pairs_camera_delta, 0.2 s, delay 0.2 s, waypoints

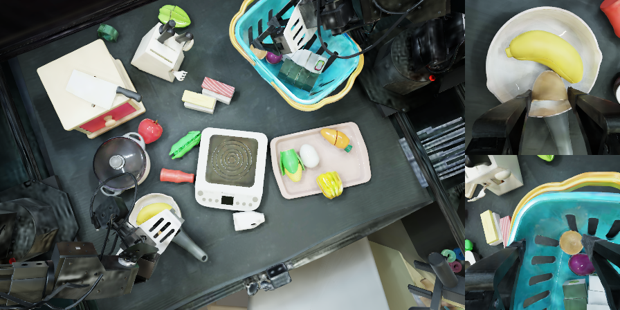R 67 -255 621, -70 -10 70, 52 -74 42, 61. L -151 164 665, 3 -10 99, 71 -69 -9, 39. Camera 714, 1 -12 -99

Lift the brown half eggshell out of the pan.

R: position x=+0 y=+0 z=+0 | L: position x=+0 y=+2 z=-36 rotation rx=+0.1 ry=+0.0 rz=-0.2 grip=-39
